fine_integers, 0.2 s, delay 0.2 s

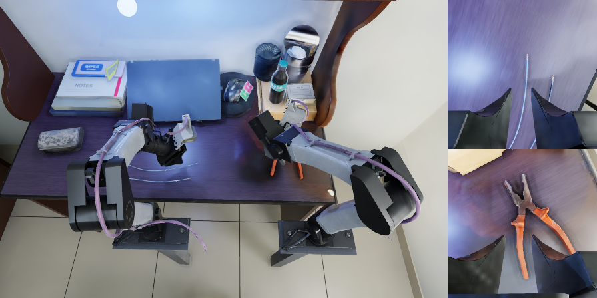R 275 -148 74, 64 -33 -69, -45 -89 2, 36. L 229 187 58, 20 -62 -76, -94 -34 3, 27. Camera -162 29 858, 47 1 -88, 3 -100 0
27505,-14842,7434,26517,-6200,11247,3573,22916,18735,5762,21480,-14818,7671,2655

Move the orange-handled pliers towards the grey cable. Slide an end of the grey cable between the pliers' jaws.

27661,-14915,7445,26149,-6433,11659,3504,23092,18179,6067,21063,-14887,8062,2650
